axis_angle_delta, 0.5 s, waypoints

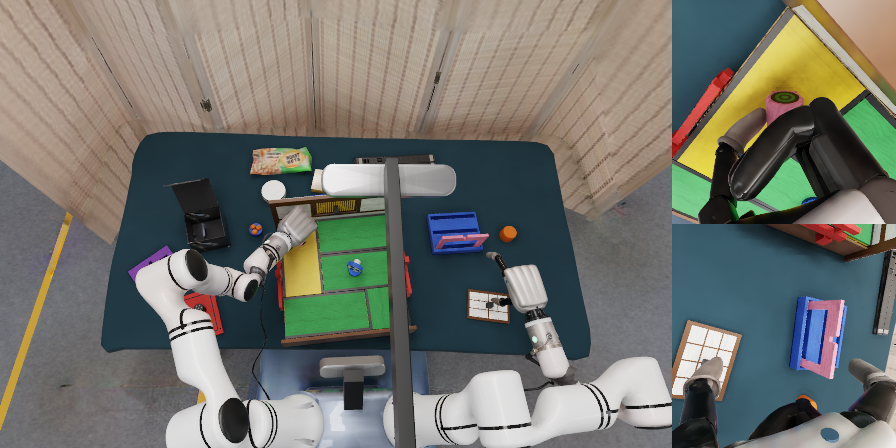R 314 -376 182, 47 27 -84, 84 15 52, 103, tips 13 67 146, 6 162 148, -8 77 94, -25 82 77, -43 75 77. L 470 125 105, -8 -7 -99, 72 -69 -1, 31, tips 20 94 119, 44 120 142, 34 76 79, 51 74 70, 61 80 51. Camera 15 45 1238, 40 -2 -92, -3 -100 1

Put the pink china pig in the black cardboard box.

left position: 0.6 11.1 3.7; rotation: 0.75 0.10 0.65 9.1; gripper: 0.0; thumb: 0.0 0.0 0.0
